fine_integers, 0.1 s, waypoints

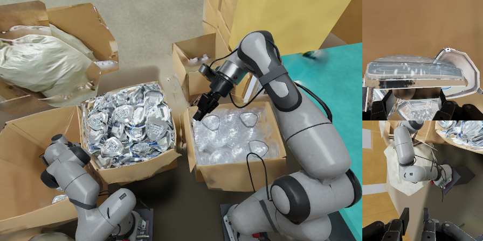R 298 -76 942, -53 63 -58, 37 -44 -82, 26. L 442 795 132, -21 0 -98, 0 -100 0, 68. Camera -107 -7 1551, 54 0 -84, -5 -100 -3
29783,-7584,94188,-20780,-7583,3923,2565,44226,79546,13178,-31221,59,3303,6754

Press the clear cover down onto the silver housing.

29859,-7559,94138,-20786,-7583,3898,2607,43990,79217,13287,-31206,-44,3435,2734
